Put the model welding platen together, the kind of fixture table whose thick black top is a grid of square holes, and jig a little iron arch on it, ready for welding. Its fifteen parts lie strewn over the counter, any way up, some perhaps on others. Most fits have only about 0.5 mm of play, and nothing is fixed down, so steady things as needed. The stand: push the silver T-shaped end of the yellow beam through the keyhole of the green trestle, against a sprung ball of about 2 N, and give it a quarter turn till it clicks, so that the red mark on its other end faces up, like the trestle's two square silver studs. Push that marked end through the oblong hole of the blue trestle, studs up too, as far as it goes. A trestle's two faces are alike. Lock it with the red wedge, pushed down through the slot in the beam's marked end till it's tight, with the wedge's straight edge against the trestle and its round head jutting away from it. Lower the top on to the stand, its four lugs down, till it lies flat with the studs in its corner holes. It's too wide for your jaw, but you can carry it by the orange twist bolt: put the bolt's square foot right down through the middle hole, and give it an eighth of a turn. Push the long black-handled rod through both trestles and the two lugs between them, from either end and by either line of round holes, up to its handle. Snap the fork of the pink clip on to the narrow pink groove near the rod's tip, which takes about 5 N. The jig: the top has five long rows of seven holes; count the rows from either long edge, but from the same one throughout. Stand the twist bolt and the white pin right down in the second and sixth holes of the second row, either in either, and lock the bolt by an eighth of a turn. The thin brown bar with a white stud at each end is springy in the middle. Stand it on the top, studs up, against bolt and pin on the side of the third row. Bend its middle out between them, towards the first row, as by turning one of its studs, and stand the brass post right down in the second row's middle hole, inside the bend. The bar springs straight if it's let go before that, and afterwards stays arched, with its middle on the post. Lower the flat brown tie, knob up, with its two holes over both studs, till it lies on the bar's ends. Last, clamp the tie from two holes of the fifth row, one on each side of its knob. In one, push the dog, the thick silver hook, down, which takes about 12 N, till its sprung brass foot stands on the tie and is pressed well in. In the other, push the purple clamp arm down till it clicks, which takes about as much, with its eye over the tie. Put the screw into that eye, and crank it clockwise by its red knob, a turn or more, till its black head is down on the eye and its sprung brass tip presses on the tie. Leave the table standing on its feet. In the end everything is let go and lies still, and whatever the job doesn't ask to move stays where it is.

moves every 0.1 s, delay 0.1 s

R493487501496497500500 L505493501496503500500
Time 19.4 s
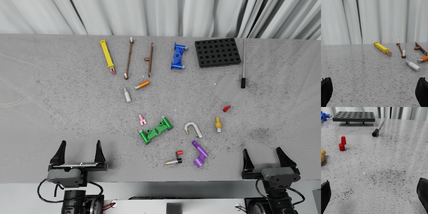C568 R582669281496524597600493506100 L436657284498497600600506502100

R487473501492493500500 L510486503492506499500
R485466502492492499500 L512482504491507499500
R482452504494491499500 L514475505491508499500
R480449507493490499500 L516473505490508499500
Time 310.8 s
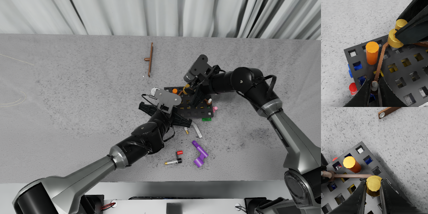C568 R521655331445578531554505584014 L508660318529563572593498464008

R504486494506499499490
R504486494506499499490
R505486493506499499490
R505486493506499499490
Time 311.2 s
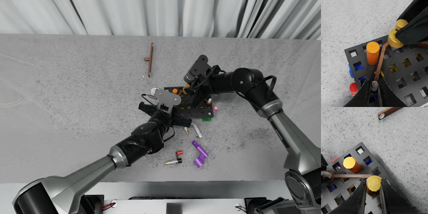C568 R521655331445577531554504584014 L507660318529563572593498464008

R504486493505499499490
R504486494505499499490
R504487494504499499490
R503488495504499499490
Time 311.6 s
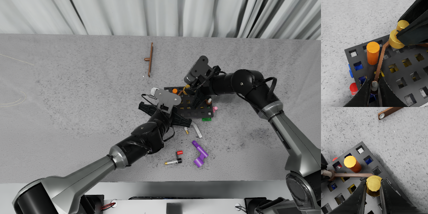C568 R522655330446578532554503584014 L507660318529563572593498464008

R502488498504499500490
R500489499503499500490
R500492500
R499495501
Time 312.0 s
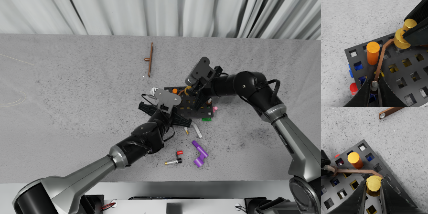C568 R522653329446577533553500585014 L507660318529563572593498464008

R499496502
R499496502
R500498501
hold
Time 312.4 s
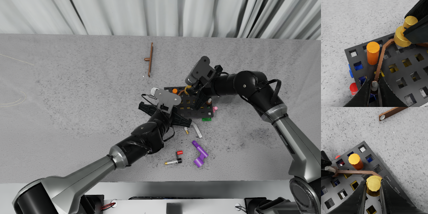C568 R522652329446577534552500585014 L507660318529563572593498464008

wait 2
R501503500500498500490
R501506499500495500490
R501505499500495500490
R501507499499495501490
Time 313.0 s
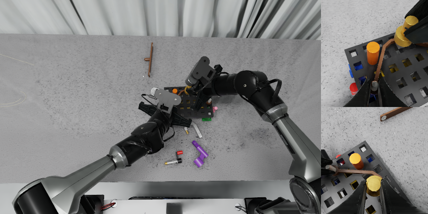C568 R522652329445577533549498587014 L507660318529563572593498464008

R502509499499496501490
R501509500498497501490
R501509500
R501509500
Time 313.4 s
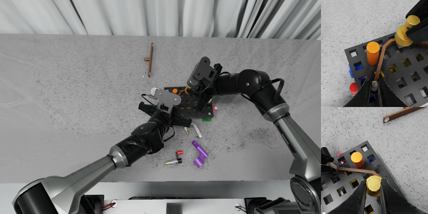C568 R522652329443576531545497589014 L507660318529563572593498464008

R501508499
R500507499
R500507499
R500505499
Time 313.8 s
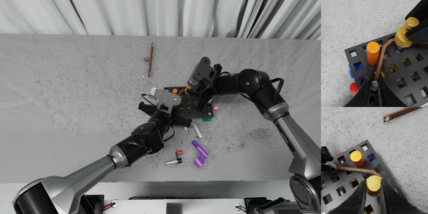C568 R522653329443576530545499589014 L507660318529563572593498464008

R500503499
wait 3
R500502500500501499490
R500505500
R500506500
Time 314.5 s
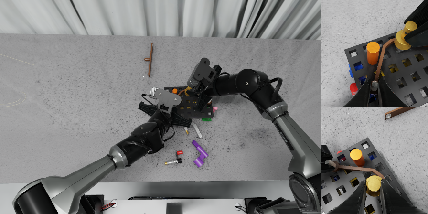C568 R523655328443577529546500589014 L507660318529563572593498464008

R500505501
R500503502
R499502501
R499502501
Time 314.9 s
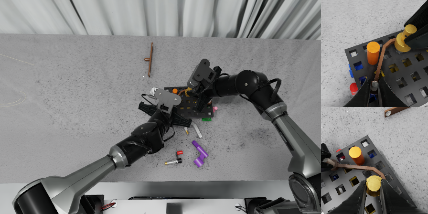C568 R523656328443577529546500589014 L507660318529563572593498464008

R499502501
hold
hold
hold
hold
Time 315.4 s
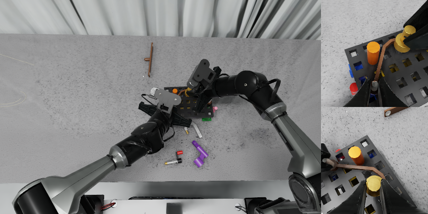C568 R523656329443577530546500589014 L507660318529563572593498464008

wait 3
R501504500
R501509500500500499490
R502515498498499497490
R503520496496499496490
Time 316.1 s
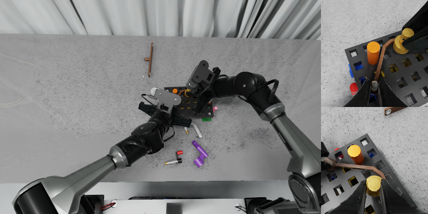C568 R523658329444577530546499589014 L507660318529563572593498464008

R504520495495499496490
R505521494495498496490
R505520494495498496490
R505520494495499496490
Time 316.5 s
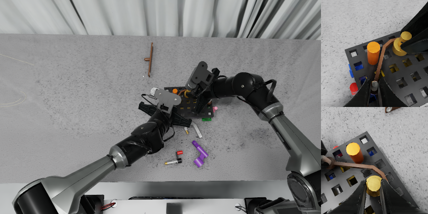C568 R522659329444578529545499589014 L507660318529563572593498464008

R503508497497500499490
R501496501500501501490
R501498500
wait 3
R501500500 L499500501500505500493
R501501500 L497500502501510501493
R500502500 L497500503501514501493
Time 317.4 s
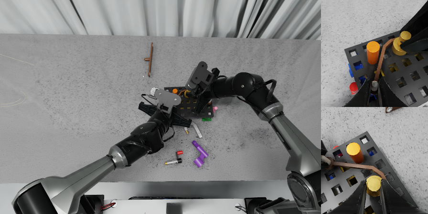C568 R522659329444578529545499589014 L507659318531564571592498461008

R500503500 L497500503501515501493
R500503500 L499501502501512500493
R500504500 L500501501501510499493
R500504500500500500514 L501501501500506498514
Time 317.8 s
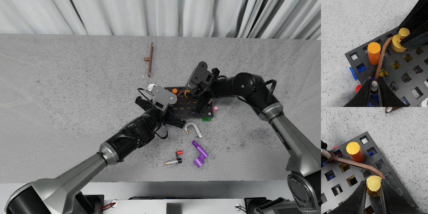C568 R522659329444578530545499589014 L505659319539564566586501448008

R500504500500500500514 L502501500500503498514
R500504500500500499511 L503501500500501498511
R500502500 L503500501
R499502499 L503500501
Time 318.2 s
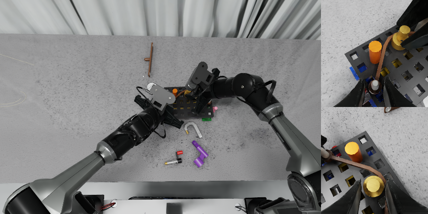C568 R523659329444577530546498589026 L505660319540565565585500447021

R500502499 L503500501
L503500501
R505495497 L498493494
R510487494 L493487487
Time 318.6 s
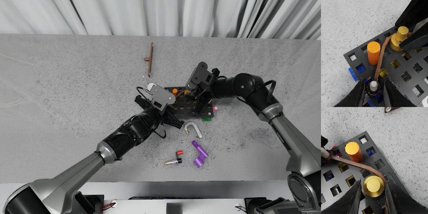C568 R523659329444578530546498589026 L505659319542563565584500446021

R518478490500501501500 L490479487500499500507
R524469487 L488475489499498501507
R531461482503505504513 L491468502497495501524
R534458477504508506513 L493459515496493500520
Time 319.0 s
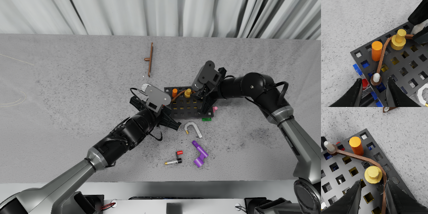C568 R529652326444577532547498588033 L502651316541563566586498449037

R533461475505509507519 L493466525495491500522
R529466474505509508514 L492480530494491500513
R525472475504509509507 L492492531493491501507
R523477475504509509513 L490502535493490500500
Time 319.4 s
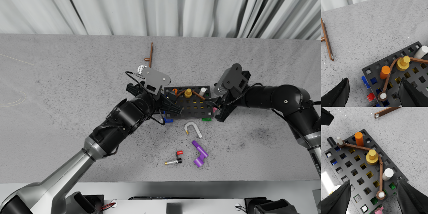C568 R539639317443570544556494582052 L501641326535565567590494458059

R522479474505509509513 L488507538493489500500
R522481473505509508507 L486511540493488499500
R514488484504506506500 L490509526495492499500
R512495484504507506506 L489510525495492498500
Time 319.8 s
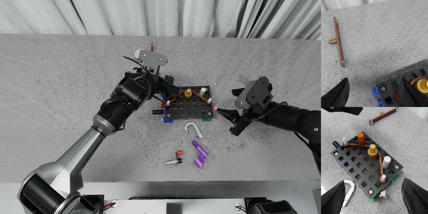C568 R547632307443562554565493576064 L497644338527570566595492469059

R513501482504508507506 L487511528496491498500
R517502478506510508500 L485513533495490498500
R512500489505507506500 L488510523496492498500
R512505491505508506500 L488514519496493498500
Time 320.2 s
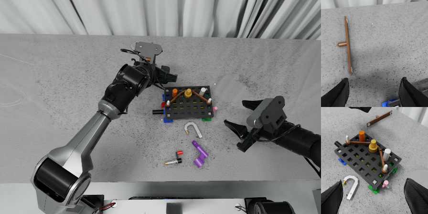C568 R551632298444555562570492570070 L493650348522572566597490478059

R513512490506510507500 L488519519497493498500
R515516487506511507500 L488523522497493498500
R511511494504508506500 L491515517499494498500
R509510498503508505500 L493512514500495497500
